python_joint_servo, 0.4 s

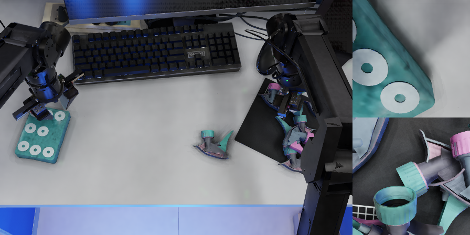R joints 2 123 112 -80 24 119, 414 -359 98, -6 -41 -91, -90 42 -13, 44. L joints -16 122 105 -71 0 -58, 401 190 63, -2 1 -100, 67 -74 -2, 34. Camera -8 -12 870, 43 -8 -90, -3 -100 7
right.servo_j([0.035, 2.151, 1.958, -1.404, 0.412, 2.074])
right.gripper.move(0.044)
left.servo_j([-0.277, 2.129, 1.830, -1.242, -0.006, -1.018])
left.gripper.move(0.034)

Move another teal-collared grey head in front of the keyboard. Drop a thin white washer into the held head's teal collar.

right.servo_j([-0.022, 2.196, 1.858, -1.272, 0.389, 1.990])
right.gripper.move(0.045)
left.servo_j([-0.269, 2.157, 1.749, -1.125, -0.011, -1.053])
